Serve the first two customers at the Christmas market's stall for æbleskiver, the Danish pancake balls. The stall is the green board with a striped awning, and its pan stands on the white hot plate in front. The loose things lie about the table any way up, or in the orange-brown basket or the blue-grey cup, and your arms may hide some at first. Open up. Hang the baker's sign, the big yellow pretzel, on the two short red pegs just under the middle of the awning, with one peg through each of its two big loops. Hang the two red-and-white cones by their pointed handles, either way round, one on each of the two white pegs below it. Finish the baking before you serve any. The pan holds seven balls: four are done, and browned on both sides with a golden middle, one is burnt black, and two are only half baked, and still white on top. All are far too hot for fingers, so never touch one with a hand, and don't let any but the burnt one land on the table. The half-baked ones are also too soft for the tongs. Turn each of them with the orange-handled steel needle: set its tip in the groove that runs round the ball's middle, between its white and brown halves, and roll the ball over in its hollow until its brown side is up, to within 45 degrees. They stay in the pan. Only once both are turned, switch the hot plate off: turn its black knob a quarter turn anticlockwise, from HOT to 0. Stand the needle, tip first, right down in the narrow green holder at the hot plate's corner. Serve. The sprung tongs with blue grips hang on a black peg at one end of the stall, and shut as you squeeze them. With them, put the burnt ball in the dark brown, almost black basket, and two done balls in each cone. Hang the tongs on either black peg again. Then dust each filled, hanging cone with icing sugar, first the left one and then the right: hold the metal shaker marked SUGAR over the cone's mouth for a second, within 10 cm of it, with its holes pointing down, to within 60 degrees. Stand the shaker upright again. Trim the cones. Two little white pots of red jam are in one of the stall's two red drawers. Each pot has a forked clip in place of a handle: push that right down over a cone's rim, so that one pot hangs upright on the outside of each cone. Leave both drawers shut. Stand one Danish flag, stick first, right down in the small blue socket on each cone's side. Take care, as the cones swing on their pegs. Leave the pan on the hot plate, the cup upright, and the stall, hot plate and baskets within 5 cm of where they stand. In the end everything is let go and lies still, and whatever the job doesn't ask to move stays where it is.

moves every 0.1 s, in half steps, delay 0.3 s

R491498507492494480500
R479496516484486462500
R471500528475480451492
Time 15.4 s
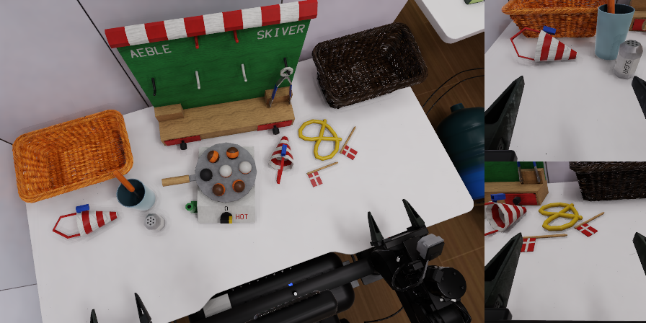C574 R586683274467497595594506533093 L428684220465503593593504535092

R466508535469478444491
R460516539466476441490
R463518542466478441494
R465524545466474443493
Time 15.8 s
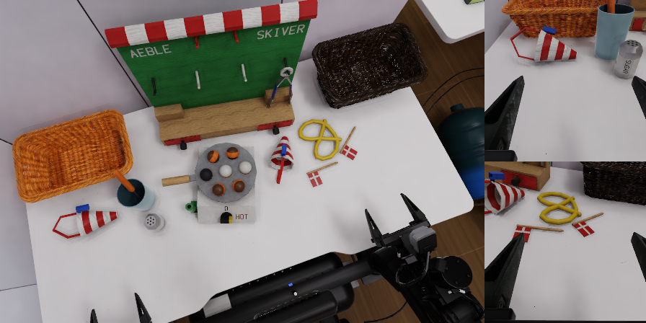C574 R583681277460511591590484541088 L428684220465503593593504535092

R466524547465474445495
R473528552464476447492
R463530550464468447494
R469534557463470448491
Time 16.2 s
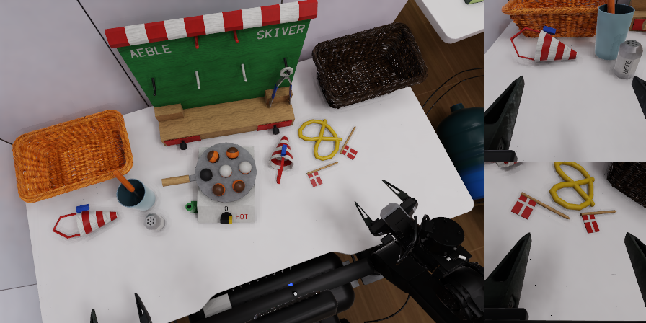C574 R576682284457543579569460560077 L428684220465503593593504535092

R468534559461466450494
R470536564460464453491
R471538568461464456494
R473544573459462460491
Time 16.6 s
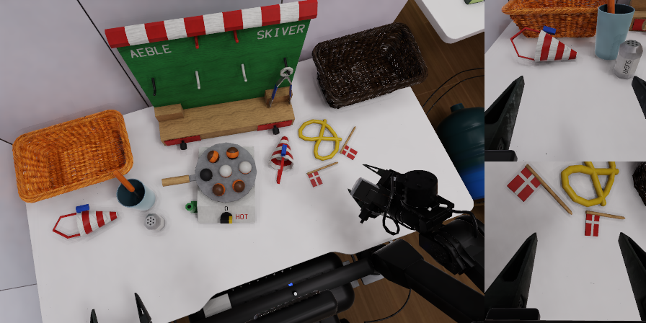C574 R571684292461567563542452577068 L428684220465503593593504535092

R472546577459458462493
R474550584460456464490
R472556588463454467493
R472568590465452472487
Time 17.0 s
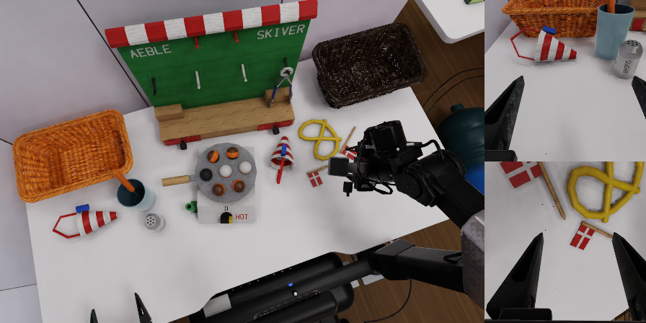C574 R567687303472588537504462593057 L428684220465503593593504535092

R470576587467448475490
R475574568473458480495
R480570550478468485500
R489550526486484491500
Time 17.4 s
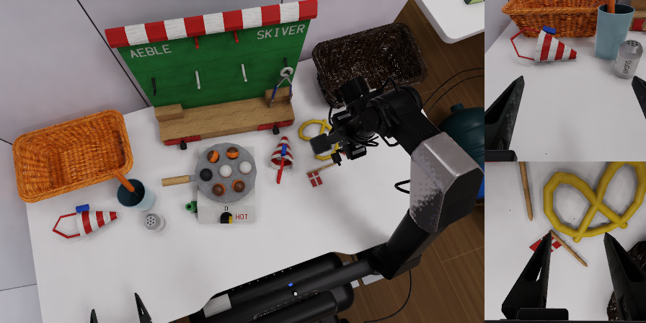C574 R561693321485599508460486591041 L428684220465503593593504535092

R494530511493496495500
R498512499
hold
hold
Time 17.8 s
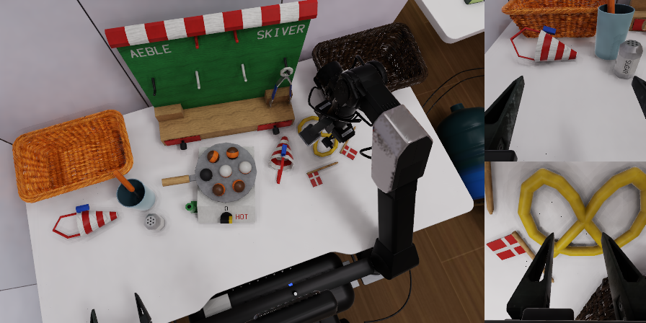C574 R559702329493600496444500583039 L428684220465503593593504535092

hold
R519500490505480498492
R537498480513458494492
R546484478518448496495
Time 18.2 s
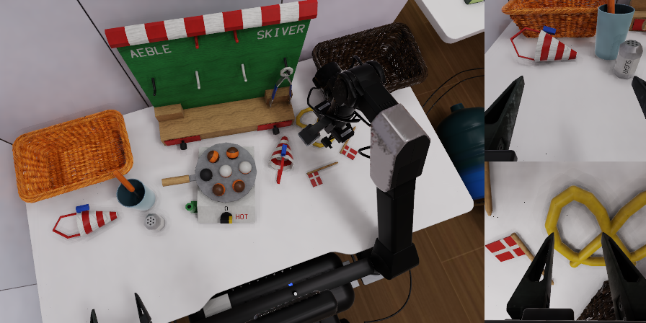C574 R559703329493600495444500583039 L428684220465503593593504535092

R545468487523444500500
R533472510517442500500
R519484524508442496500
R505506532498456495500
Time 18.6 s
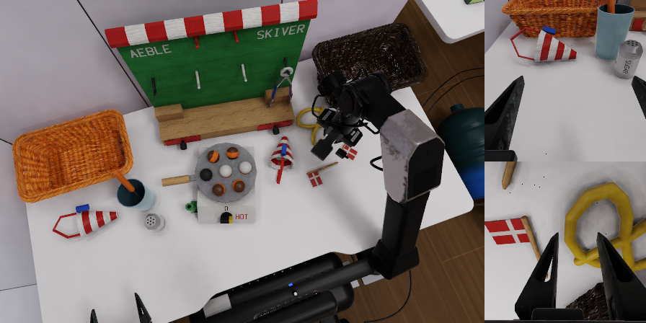C574 R564704327498600501419498559031 L428684220465503593593504535092

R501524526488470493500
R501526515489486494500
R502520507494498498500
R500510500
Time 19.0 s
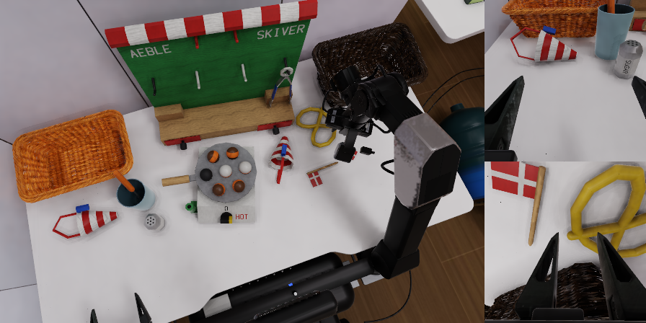C574 R568700330498600506404496527031 L428684220465503593593504535092

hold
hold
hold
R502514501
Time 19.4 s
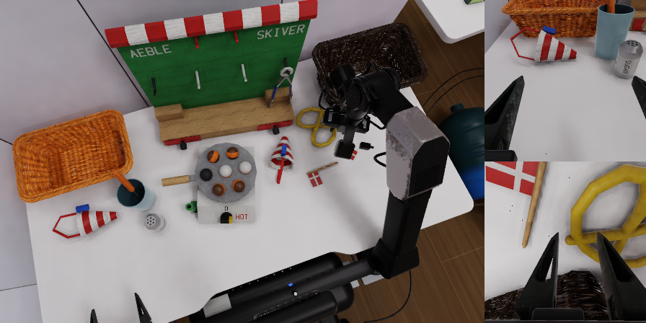C574 R568703332500600501402500521031 L428684220465503593593504535092

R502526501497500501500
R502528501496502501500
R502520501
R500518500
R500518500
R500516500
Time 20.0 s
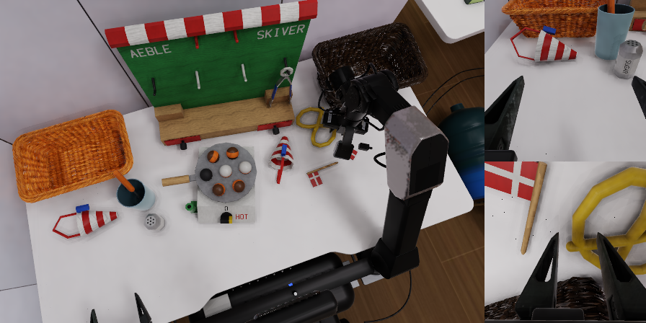C574 R568706332500600501402500521031 L428684220465503593593504535092

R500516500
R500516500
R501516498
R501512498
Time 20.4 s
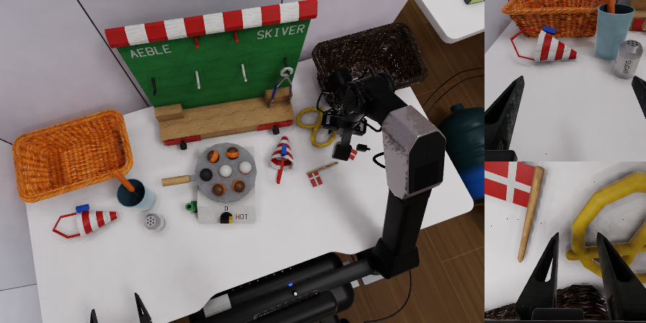C574 R568709333500600500402500521031 L428684220465503593593504535092

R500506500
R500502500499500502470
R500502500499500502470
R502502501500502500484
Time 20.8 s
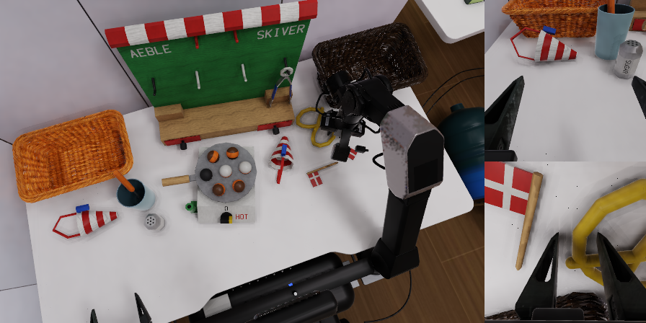C574 R568712332500600500402500521031 L428684220465503593593504535092

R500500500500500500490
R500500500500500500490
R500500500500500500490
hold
